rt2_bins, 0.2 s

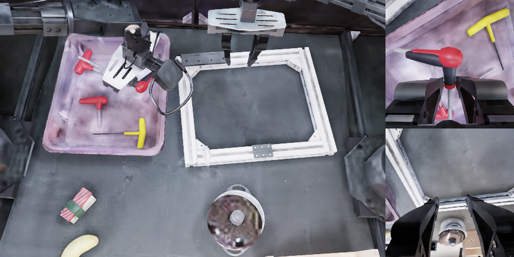R 206 -105 161, -18 0 -98, 1 -100 0, 35. L 178 143 108, 4 15 -99, -90 44 3, 16. Camera -232 -25 778, 40 2 -92, 5 -100 0

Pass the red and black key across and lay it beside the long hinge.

0 128 128 128 128 128 128 117 122 118 129 128 128 98 255
